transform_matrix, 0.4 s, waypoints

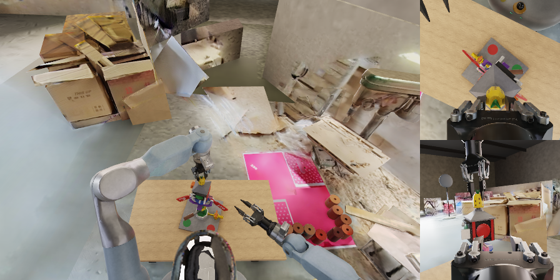R 406 -173 700, 67 75 -3, 74 -67 -6, 48. L 503 13 771, 2 -1 -100, -41 91 -2, 33. Camera -59 1 1676, 68 -3 -74, -1 -100 2
right matrix: 0.062 0.744 0.666 0.406 -0.014 -0.666 0.745 -0.173 0.998 -0.055 -0.031 0.700; gripper: 0.048
left matrix: -0.913 -0.408 0.019 0.503 -0.408 0.913 -0.011 0.013 -0.013 -0.018 -1.000 0.771; gripper: 0.033

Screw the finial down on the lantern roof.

right matrix: 0.061 0.743 0.667 0.406 -0.014 -0.667 0.745 -0.172 0.998 -0.055 -0.030 0.700
left matrix: -1.000 0.011 0.011 0.501 0.011 1.000 -0.017 0.014 -0.011 -0.017 -1.000 0.768; gripper: 0.015
